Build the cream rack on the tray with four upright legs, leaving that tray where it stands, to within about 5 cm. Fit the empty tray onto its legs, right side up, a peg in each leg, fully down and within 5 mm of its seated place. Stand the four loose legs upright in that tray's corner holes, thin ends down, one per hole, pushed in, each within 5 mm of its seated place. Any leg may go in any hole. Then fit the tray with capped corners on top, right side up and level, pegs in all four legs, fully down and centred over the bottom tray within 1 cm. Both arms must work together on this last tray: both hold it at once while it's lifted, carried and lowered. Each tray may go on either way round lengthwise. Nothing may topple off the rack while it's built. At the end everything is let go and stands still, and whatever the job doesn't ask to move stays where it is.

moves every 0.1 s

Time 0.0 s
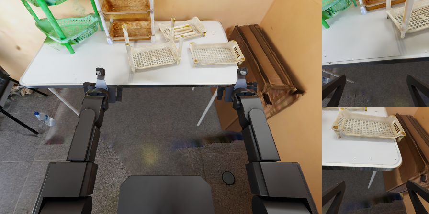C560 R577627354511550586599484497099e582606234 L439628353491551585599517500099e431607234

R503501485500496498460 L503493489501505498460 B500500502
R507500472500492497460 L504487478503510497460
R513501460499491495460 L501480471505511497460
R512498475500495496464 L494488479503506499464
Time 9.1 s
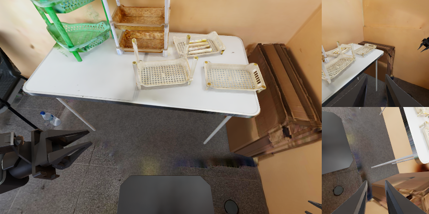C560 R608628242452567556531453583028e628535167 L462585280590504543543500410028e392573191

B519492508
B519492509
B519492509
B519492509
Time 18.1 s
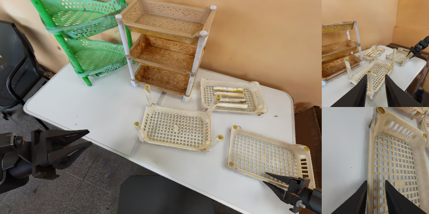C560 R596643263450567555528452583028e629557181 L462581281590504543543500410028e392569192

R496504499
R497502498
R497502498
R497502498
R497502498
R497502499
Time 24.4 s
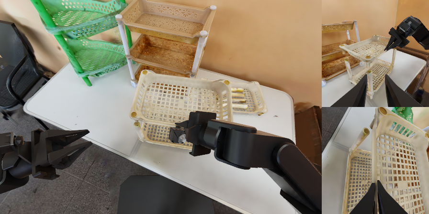C560 R514596295441563551514447583003e608595241 L462581281590504543543500410028e392569192

R499502497
R499502497
R500502497
R500502497
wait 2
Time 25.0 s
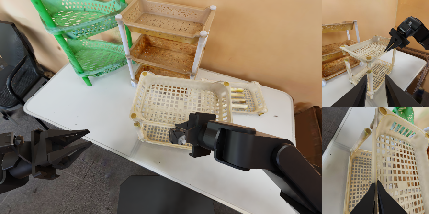C560 R514596294441564550514447584003e607596240 L462581281590504543543500410028e392569192

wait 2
R500502499
R499505498
R500507497499501501497
R500508498
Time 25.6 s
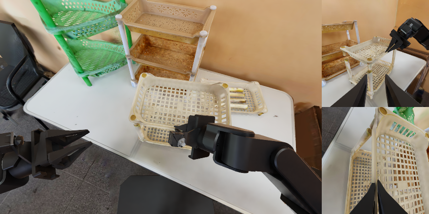C560 R513598293441563550515447584003e607596239 L462581281590504543543500410028e392569192

R501509500
R501508502
R501506501
R501503500
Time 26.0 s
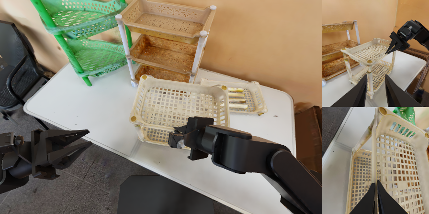C560 R513600293441563550515447584003e607596237 L462581281590504543543500410028e392569192

R501503500
R501503500
R501502500
R501502500
R501502500
R501502500
R501502500
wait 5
R501499500
R501497500
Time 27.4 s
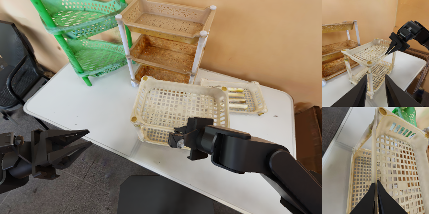C560 R514601293441563550515448584003e607596237 L462581281590504543543500410028e392569192

R502497500
R503497500
R504498500
R503499500
R502499500
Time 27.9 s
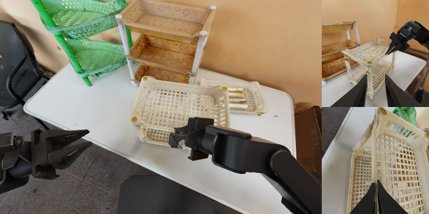C560 R514601293441563550515448584003e608596237 L462581281590504543543500410028e392569192

R502499500
R502499500
R502499500
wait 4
R500500501
R500501501
hold
R500501501500501500497
R499501502
R499501502
R498500502
R499500502
R499500502
R499500502
R498500502
hold
hold
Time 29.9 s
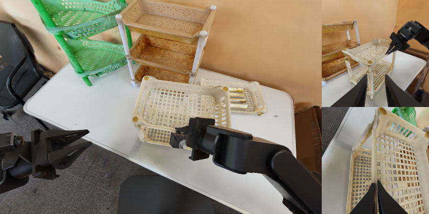C560 R514601293441563550515448584003e608596236 L462581281590504543543500410028e392569192

hold
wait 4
R499501499
R500503499
R500502499
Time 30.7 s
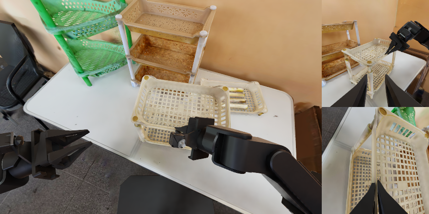C560 R514601293441563551516447584003e608596236 L462581281590504543543500410028e392569192

R500502499
R500502498
R500502497
R500502497
R500502497
R500501498
R500501497
R500501498
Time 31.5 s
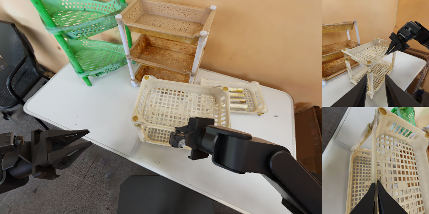C560 R514601293441563551516448584003e608596236 L462581281590504543543500410028e392569192

R500501498
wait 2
R500501499500499499497
R500502498
R500502498500498500497
R500502498
R502502499
